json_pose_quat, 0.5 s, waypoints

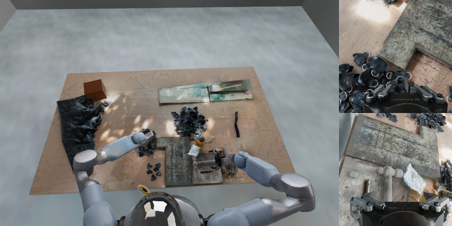R 391 -323 141, 25 49 -84, 94 8 33, 102. L 527 101 73, 17 -22 -96, -88 -48 -4, 21. Camera 63 -29 1414, 50 -1 -87, -2 -100 0
{"right": {"position": [0.391, -0.323, 0.141], "rotation": [0.065, -0.616, -0.733, -0.279], "gripper": 0.102}, "left": {"position": [0.527, 0.101, 0.073], "rotation": [0.055, 0.850, -0.507, 0.130], "gripper": 0.021}}

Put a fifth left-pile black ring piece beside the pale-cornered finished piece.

{"right": {"gripper": 0.103}, "left": {"position": [0.427, 0.078, 0.031], "rotation": [0.073, 0.859, -0.492, 0.120], "gripper": 0.000}}
